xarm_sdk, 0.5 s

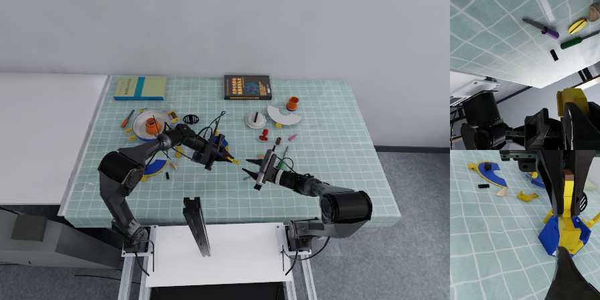R 233 -111 155, 51 80 -30, 84 -39 38, 31. L 262 -40 155, -10 -79 -60, 84 -39 37, 9. Camera -194 -8 968, 52 -2 -85, -1 -100 2
right.set_servo_cartesian([232.8, -111.1, 154.6, 128.9, -61.1, 112.1])
right.set_gripper_position(263)
left.set_servo_cartesian([262.4, -40.5, 155.0, 148.2, 45.1, 41.4])
left.set_gripper_position(75)

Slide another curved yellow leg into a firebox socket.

right.set_servo_cartesian([230.9, -111.1, 154.6, 128.9, -61.0, 112.3])
right.set_gripper_position(266)
left.set_servo_cartesian([275.6, -27.8, 150.4, 152.6, 46.1, 51.8])
left.set_gripper_position(0)
